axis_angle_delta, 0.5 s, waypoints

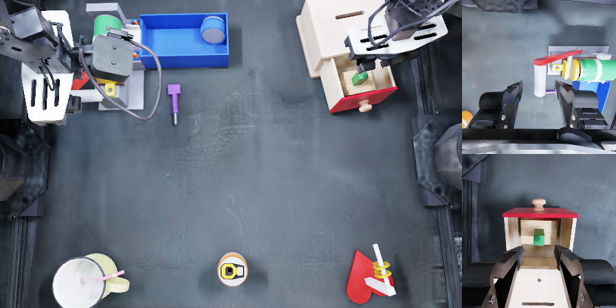R 159 -258 134, -1 0 -100, -20 98 1, 39. L 95 242 206, 1 1 -100, 100 1 1, 47. Camera -108 3 744, 18 0 -98, -2 -100 0

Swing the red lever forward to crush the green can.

right rotation: 0.82 -0.54 0.17 0.1; gripper: 4.0
left position: 0.1 -0.2 -2.7; rotation: 0.23 0.97 0.13 0.5; gripper: 4.6
